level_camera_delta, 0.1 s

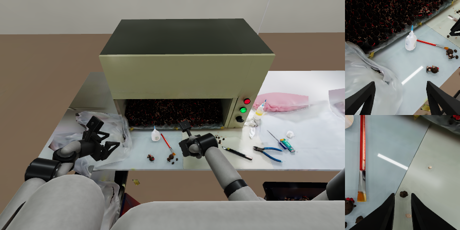R 59 682 451, -25 83 50, 90 1 44, 20. L -239 544 389, 53 53 66, 77 1 -64, 63. Base. Camera 717, 0 72 69, 100 1 0

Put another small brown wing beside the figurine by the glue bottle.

R500501502500500500499 L500500500500500500501 B500500500
